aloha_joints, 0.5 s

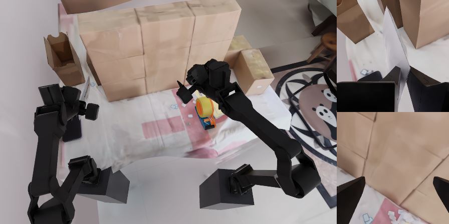R joints 33 75 62 -8 -3 -22, 354 -66 292, 75 55 -36, 66 -68 33, 86. L joints 18 47 42 -38 8 24, 256 370 187, 72 9 -68, -7 -98 -21, 5. Camera -140 -7 845, 50 1 -87, 6 -100 2
[0.317, 0.820, 0.727, -0.668, 0.139, 0.425, 0.06, 0.580, 1.315, 1.085, -0.140, -0.052, -0.378, 1.00]

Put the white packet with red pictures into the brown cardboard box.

[0.184, 0.897, 1.094, -1.254, -0.008, 0.921, 0.00, 0.822, 1.391, 0.975, 0.098, -0.074, -0.530, 0.82]
